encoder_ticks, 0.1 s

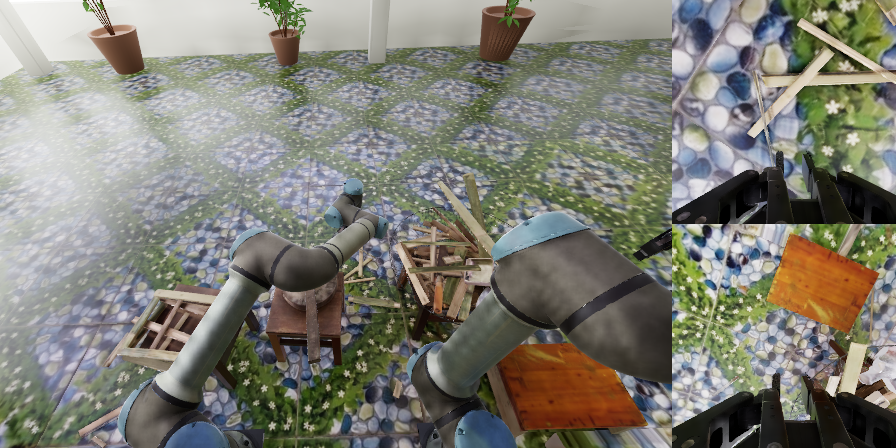R joints 19 -78 78 -89 -80 -90, 359 -764 531, 16 7 -99, -35 94 1, 24. L joints 57 -20 42 -116 -87 -68, 815 -70 107, 7 3 -100, -58 81 -2, 23. Camera -84 -8 1150, 69 0 -73, -3 -100 -3
2265,1155,2930,1032,1137,1019,24,2696,1822,2529,732,1058,1276,23

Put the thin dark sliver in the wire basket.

2265,1155,2930,1032,1137,1019,25,2705,1905,2431,746,1081,1154,23
